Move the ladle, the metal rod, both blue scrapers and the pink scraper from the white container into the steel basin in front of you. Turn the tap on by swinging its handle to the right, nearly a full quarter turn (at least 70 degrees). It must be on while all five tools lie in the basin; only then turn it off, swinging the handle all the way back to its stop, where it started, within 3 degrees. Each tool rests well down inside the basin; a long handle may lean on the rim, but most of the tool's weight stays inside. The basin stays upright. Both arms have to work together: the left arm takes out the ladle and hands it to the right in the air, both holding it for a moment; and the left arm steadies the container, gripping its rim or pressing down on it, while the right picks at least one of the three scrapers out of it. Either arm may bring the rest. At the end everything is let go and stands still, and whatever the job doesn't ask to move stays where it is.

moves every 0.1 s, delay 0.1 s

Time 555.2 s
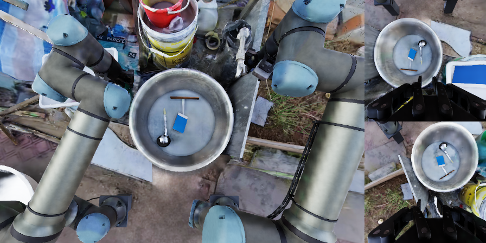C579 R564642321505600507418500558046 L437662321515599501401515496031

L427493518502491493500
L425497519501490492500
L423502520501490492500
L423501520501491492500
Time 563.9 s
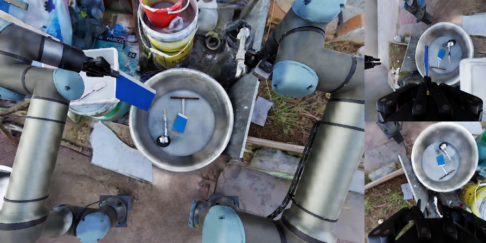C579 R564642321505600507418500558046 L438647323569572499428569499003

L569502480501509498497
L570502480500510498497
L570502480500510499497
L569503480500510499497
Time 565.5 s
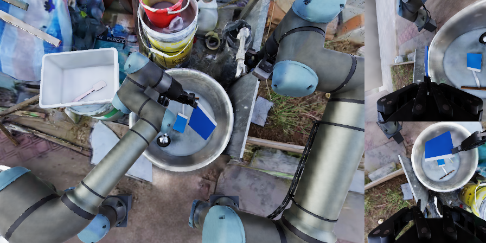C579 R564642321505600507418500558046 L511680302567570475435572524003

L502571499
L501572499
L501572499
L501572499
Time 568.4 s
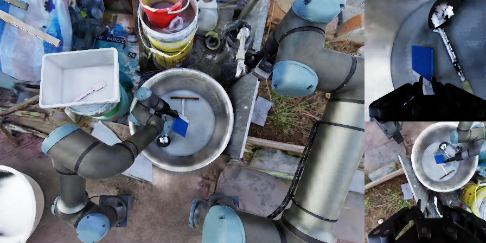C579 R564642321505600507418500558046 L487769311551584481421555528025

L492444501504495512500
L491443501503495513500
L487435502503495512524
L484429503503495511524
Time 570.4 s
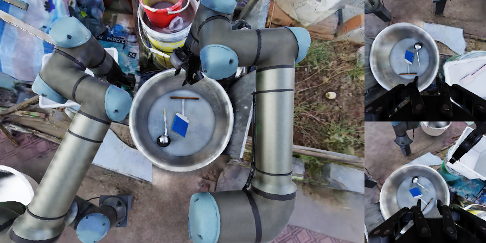C579 R492651321470594486439492579046 L436662318510599499401510509049

R423510500492508511500 L424495506501496499500
R423510500493508511500 L422500506500496498500
R423510500492508510500 L420502506500495498500
R422510499492508510500 L421503506500496498500
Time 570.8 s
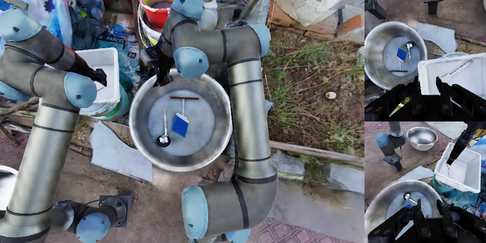C579 R464655321455587482448492585046 L408661321512599500401512504049

R423512500492508510500 L421503506500496498500
R425513501494508510500 L421503507500496498500
R431518503495506508500 L421503507500495498500
R436522505495504506500 L421503507500495498500
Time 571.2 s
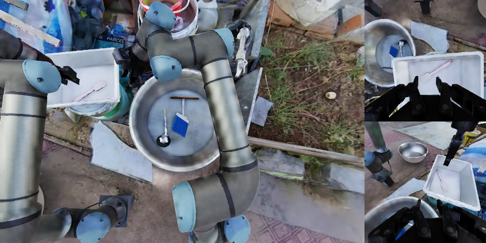C579 R436659322443579480458493591046 L379662323514599501401514498049

R444525507497502503500 L421503506500496498500
R449525508498502502500 L422504506500496498500
R454528509 L431508505500497498500
R455530510 L440513504500497499500
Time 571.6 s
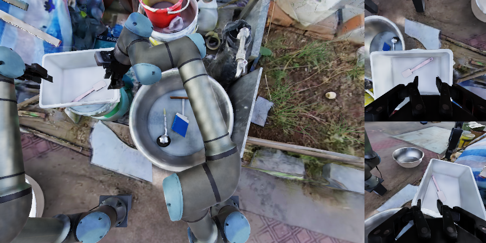C579 R416667324438576479462495592046 L351663326516599502402517493049

R457531510 L455518502
R458530510 L463521501
R468523507 L476517500
R478516505 L483513500
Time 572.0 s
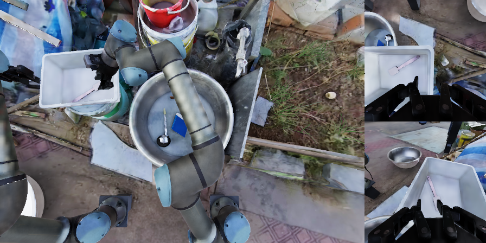C579 R401678328438576479462495592046 L335670327517599502402517491049

R490508502 L493506500
R495504501 L496503500
hold
hold
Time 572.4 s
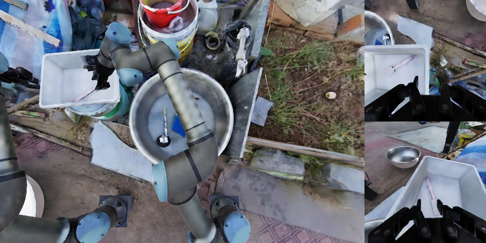C579 R397680329438576479462495592046 L332672327517599502402517491049

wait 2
R496504500500500500494 L500506500
R492507500500500500494 L502512500
R483513499500500500495 L504524500
R476517498 L506528501
R471521497 L506528501
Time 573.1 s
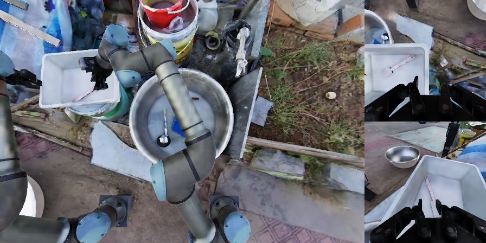C579 R393683329438576479462495592040 L332678327517599502402517491049

R470522498 L506524501
R469523498 L504513500500500500460
R469523498 L502505500500500500460
R474523497 L501498500500500500460
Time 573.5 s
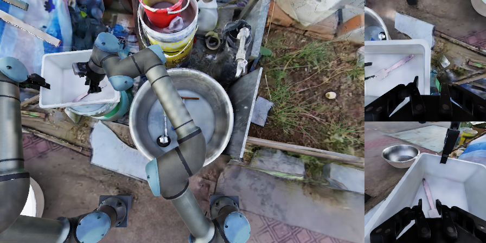C579 R382691328438576479462495592040 L334686327517599502402517491042

R479523498 L501499500500500500465
R487521499 L501499500500500500480
R491518499 L501499500500500500485
R497515499 L501499500500500500485
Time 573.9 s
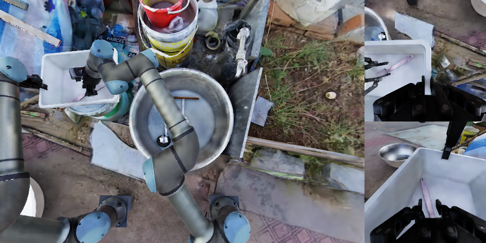C579 R375699327438576479462495592040 L334686327517599501402517491014

R498514499 L501499500500500500485
R500508500
hold
R500500500500499500460
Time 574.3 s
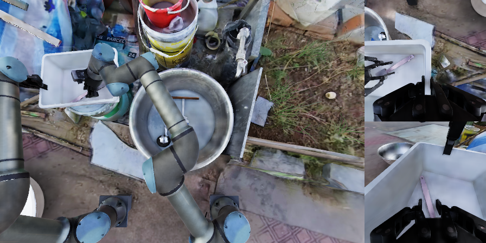C579 R374703327438576479462495592040 L334686327517599501402517491014

R500500500500499500460
R500500500500499501463
R500501500500500501478
R501500500500500500485
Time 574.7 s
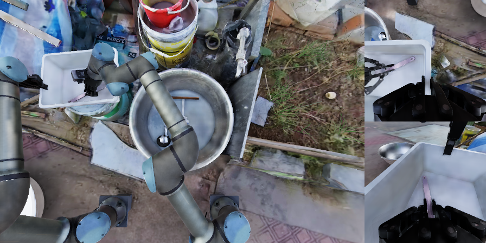C579 R374703327438575478461495592016 L334686327517599501402517491014

R501500500500500499485
R501500500499500499485
hold
hold
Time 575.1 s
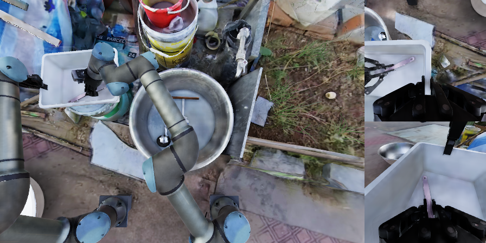C579 R374703327438576478461495592015 L334686327517599501402517491014

hold
hold
R502491500500506500490
R503481500499512500490
R506469499499517499490
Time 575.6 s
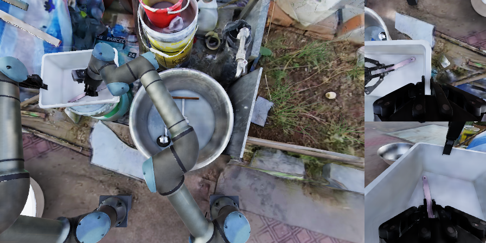C579 R375702327438575480465496594015 L334686327517599501402517491014

R506462499499517499490
R508453498499519498490
R510446498499520499490
R511440497499521499490
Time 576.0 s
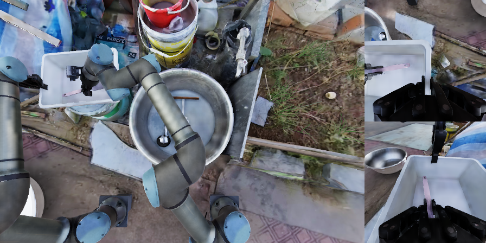C579 R377689327436576493487498599015 L334686327517599501402517491014

R511440497499521499490
R517446498498519498490
R524453498499516498490
R546473499499508497490
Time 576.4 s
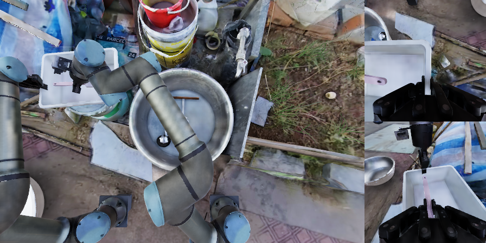C579 R382669326438578508512500599015 L334686327517599501402517491014

R563487501500502497490
R575498502500498497490
R574499501500498497490
R575500501500498497490
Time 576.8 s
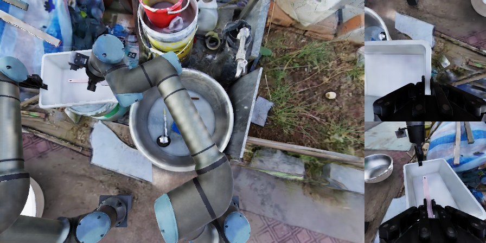C579 R404665326441580509516500599015 L334686327517599501402517491014

R575500502500498496490
R574501502500498497490
R571503502500498497490
R566510501500498497490
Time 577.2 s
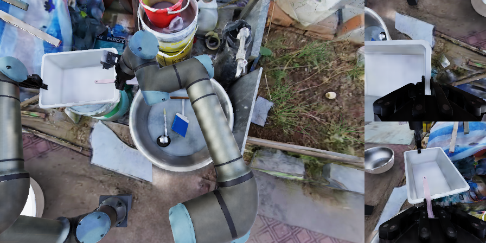C579 R431666327444583507513500599015 L334686327517599501402517491014

R561515501500498497490
R555524500500499497490
R551528500500499498490
R544536500 L500500500500500500535
